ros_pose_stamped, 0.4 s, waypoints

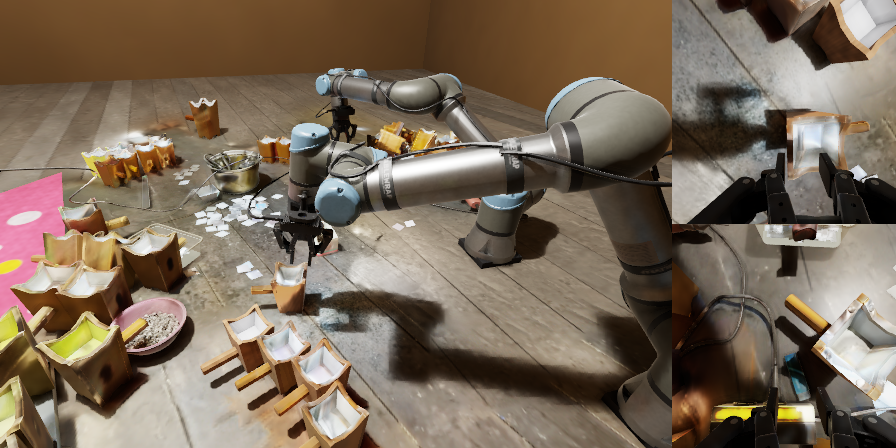R 290 -1005 125, -4 28 -96, 100 1 -4, 41. L 609 -184 155, 12 -3 -99, 96 -26 12, 38. Camera 686 498 681, -20 -82 -53, -97 23 0
right_pose: {position: {x: 0.2905, y: -1.0051, z: 0.1248}, orientation: {x: -0.697, y: -0.703, z: -0.086, w: 0.112}}
right_gripper: {position: 0.0406}
left_pose: {position: {x: 0.6089, y: -0.1839, z: 0.1545}, orientation: {x: 0.794, y: 0.604, z: 0.037, w: 0.048}}
left_gripper: {position: 0.0377}

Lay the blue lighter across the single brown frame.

right_pose: {position: {x: 0.2924, y: -1.0007, z: 0.0535}, orientation: {x: -0.685, y: -0.698, z: -0.126, w: 0.167}}
right_gripper: {position: 0.0410}
left_pose: {position: {x: 0.6066, y: -0.1842, z: 0.0952}, orientation: {x: 0.795, y: 0.604, z: 0.036, w: 0.047}}
left_gripper: {position: 0.0380}
